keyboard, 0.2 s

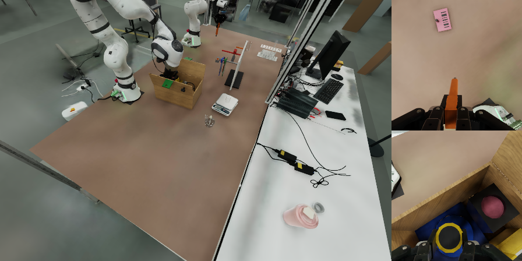R -165 732 996, -26 90 35, 80 0 60, 39. L 251 590 1675, -7 99 12, -94 -2 -34, 15. Camera 868, 5 81 59, 100 -7 0

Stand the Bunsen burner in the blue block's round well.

R> f6 x39 L> x15
